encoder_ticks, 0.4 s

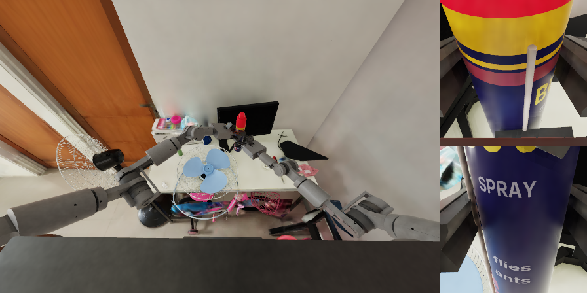R joints 119 -86 -105 -57 32 5 -13, 765 -102 241, 85 46 -25, 48 -88 0, 54. L joints 37 106 -70 -41 -40 29 33, 765 -107 298, 48 -77 -43, -86 -52 -3, 54. Torso joints 90. Base. Camera 106 2 929, 64 2 -76, 1 -100 -1
3403,1072,850,1404,2408,2102,1895,54,2472,3257,1256,1576,1588,2372,2421,54,90,0,0,2048

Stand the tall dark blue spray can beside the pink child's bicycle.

3401,1072,850,1404,2408,2106,1895,13,2472,3257,1256,1575,1588,2372,2424,74,90,0,0,2048
